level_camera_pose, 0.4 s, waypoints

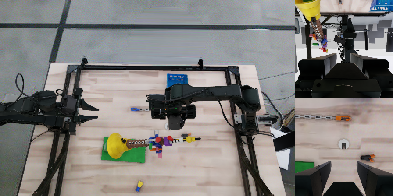R 110 909 317, 0 100 -1, 100 0 0, 48. L -209 796 294, 97 24 -2, 2 0 100, 26. Camera 1045, 0 91 42, 100 0 0
R527727329500600499600500500048 L448699324597524498502500600026

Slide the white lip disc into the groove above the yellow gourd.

R527758329501600499600499503049 L448699324597524498502500600028
